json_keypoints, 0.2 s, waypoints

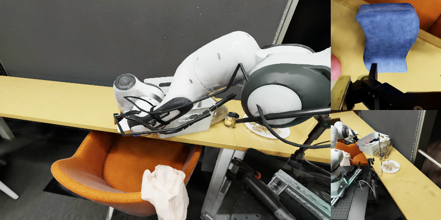R 856 4 39, 41 -29 -86, 52 85 -4, 88. Camera 309 389 548, 53 -64 -55, -76 -65 3
{"arm": {"points": [807.1, 39.3, 142.5, 828.4, -41.6, 41.1, 884.1, 50.3, 36.5]}}

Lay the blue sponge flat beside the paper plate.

{"arm": {"points": [782.8, 27.9, 158.5, 789.2, -49.5, 52.3, 855.2, 36.0, 48.8]}}
